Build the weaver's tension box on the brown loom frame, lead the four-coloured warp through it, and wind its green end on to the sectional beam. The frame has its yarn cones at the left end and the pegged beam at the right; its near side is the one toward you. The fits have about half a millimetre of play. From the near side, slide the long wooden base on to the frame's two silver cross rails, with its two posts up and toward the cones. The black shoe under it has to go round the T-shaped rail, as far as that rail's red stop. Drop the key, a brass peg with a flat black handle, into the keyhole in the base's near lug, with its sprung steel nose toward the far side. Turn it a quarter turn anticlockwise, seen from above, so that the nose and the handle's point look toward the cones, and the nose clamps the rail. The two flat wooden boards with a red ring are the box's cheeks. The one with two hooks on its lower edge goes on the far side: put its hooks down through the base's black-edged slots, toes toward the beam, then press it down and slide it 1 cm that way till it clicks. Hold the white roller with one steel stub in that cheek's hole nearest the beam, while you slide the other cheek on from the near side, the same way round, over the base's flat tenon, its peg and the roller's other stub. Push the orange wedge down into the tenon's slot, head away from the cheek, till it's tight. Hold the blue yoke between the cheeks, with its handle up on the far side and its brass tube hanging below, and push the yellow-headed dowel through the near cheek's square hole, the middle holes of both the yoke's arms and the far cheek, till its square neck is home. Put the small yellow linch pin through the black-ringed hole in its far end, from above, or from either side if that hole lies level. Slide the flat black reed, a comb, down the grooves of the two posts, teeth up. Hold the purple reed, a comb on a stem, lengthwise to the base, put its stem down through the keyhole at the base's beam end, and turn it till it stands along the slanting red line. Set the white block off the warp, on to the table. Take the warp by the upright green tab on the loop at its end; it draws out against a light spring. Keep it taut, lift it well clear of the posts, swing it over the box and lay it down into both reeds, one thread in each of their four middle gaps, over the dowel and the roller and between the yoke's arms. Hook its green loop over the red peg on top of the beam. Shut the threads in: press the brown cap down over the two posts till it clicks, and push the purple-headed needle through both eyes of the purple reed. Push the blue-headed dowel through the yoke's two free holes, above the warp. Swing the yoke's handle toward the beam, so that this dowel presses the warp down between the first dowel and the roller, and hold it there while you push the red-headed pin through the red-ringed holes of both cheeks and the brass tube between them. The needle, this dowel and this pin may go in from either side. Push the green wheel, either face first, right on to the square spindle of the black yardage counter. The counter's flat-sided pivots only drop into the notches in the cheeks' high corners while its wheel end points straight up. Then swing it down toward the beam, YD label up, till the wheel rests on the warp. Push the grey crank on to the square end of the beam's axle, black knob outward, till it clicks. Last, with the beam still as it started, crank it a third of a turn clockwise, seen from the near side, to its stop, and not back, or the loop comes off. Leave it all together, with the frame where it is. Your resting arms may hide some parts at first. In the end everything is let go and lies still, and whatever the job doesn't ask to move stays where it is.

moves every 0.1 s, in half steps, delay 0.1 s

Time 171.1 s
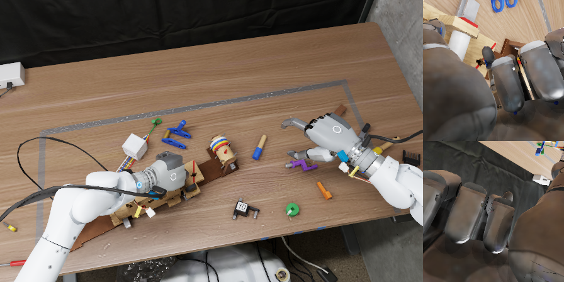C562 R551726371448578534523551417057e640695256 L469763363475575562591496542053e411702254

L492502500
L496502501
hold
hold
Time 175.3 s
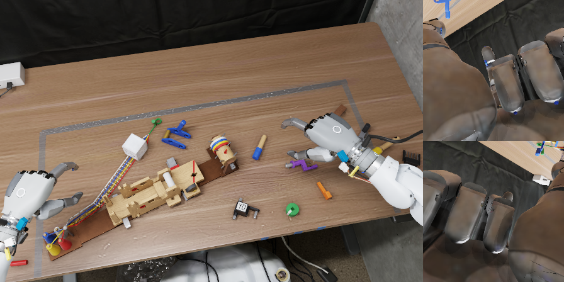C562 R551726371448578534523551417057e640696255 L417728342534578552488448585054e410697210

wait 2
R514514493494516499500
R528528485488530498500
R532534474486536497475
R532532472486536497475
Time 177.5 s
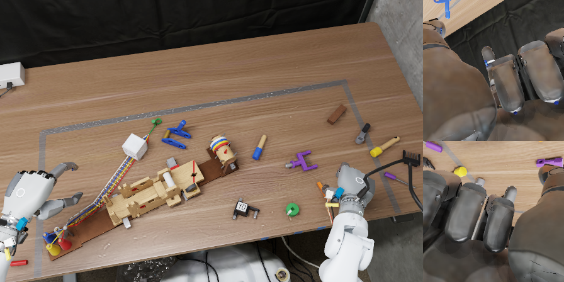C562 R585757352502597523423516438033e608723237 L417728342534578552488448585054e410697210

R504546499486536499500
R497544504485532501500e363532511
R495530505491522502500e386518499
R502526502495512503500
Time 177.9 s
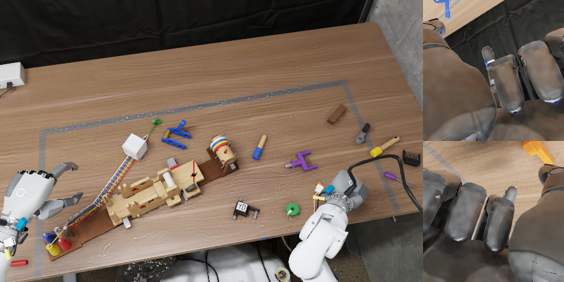C562 R585765351506599513411512455033e587730238 L417728342534578552488448585054e410697210

R505522503498506500500
R505518503e461498492
R503514505498504500500e456498487
R502518498
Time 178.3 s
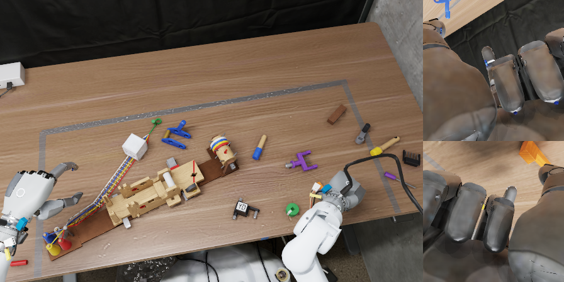C562 R585768352507599512410511457033e579730237 L417728342534578552488448585054e410697210

R504518501
R504514503500502498500
R504510503e478498498
R502504502e480498496
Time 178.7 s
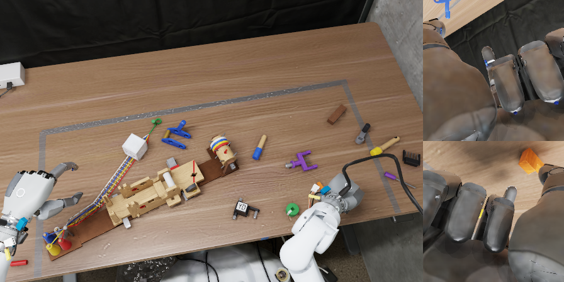C562 R586771352508599512410512459033e575730237 L417728342534578552488448585054e410697210

hold
hold
hold
hold
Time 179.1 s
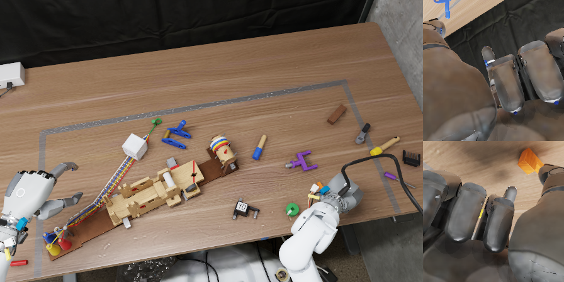C562 R586771352508599511410512459033e574730236 L417728342534578552488448585054e410697210

R502514502500500500494
R502526502500498500494
R502526502
R504514501
R500512500e489498496
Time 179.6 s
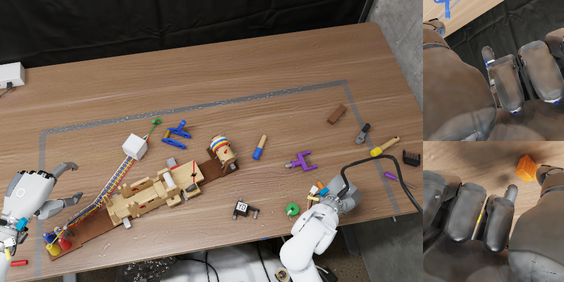C562 R586776352507599511410511458029e574730236 L417728342534578552488448585054e410697210

R500512502e487498495
R500518500
R504516501
R502510500
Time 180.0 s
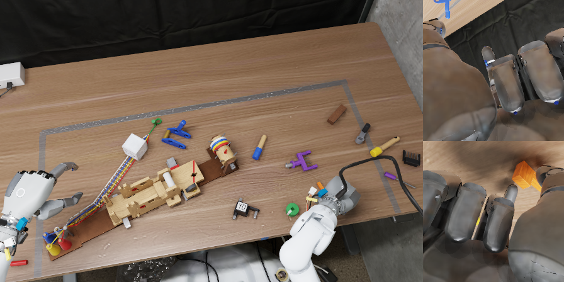C562 R586778353507599511410511458029e573730236 L417728342534578552488448585054e410697210

R504506501500500500491
R502506500500500500491
R504506501
R502506500
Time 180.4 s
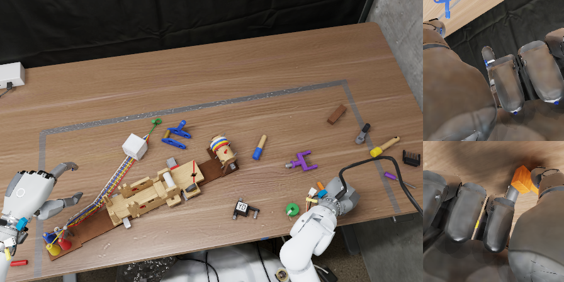C562 R586780353507599511410511458019e574730236 L417728342534578552488448585054e410697210

R502502500500500500481
R502500500500500500481
R502500500500500500494e492498498
R502498500500500500494e492498498
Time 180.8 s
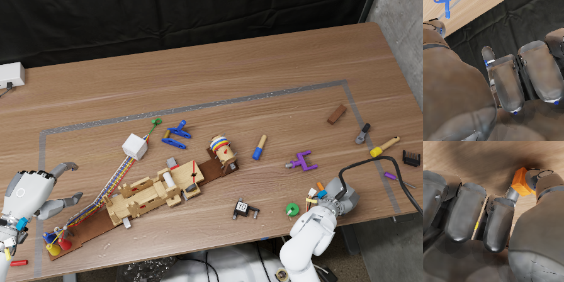C562 R586780353507599511410511458009e574730236 L417728342534578552488448585054e410697210

R502498500500500500494
hold
hold
hold
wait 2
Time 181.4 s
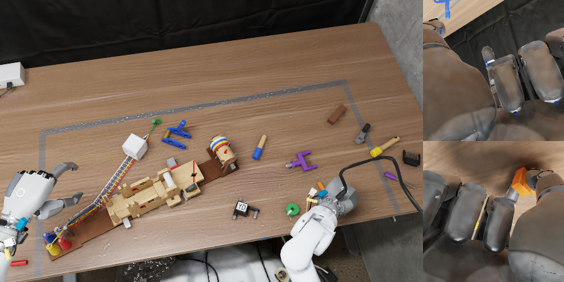C562 R586780353507599511410511458009e573730235 L417728342534578552488448585054e410697210

R500468500
R502436500
R521426508
R536432511
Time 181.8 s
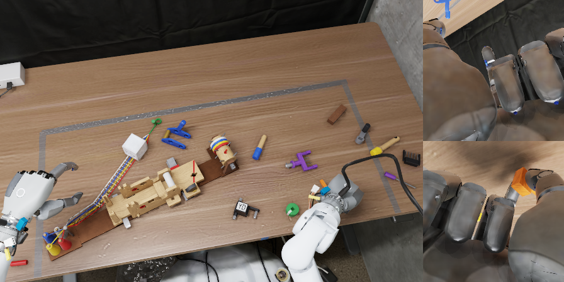C562 R587771353506599510410510457009e574730236 L417728342534578552488448585054e410697210

R553430513
R552430515
R552428515
R552428515
